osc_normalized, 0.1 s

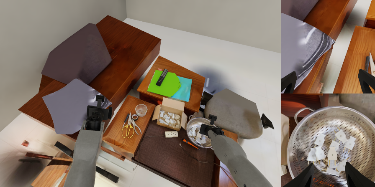R 538 -402 167, 51 -17 -84, -34 -94 -1, 44. L 598 284 349, 78 9 -62, -2 -99 -17, 89. Base. Camera 159 60 1080, 60 -2 -80, -1 -100 1

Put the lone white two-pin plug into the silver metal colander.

[-0.010, -0.008, -0.013, -0.002, 0.007, -0.003, 0.00, 0.000, 0.000, 0.000, 0.000, 0.000, 0.000, -0.99, 0.000, 0.000, 0.000]
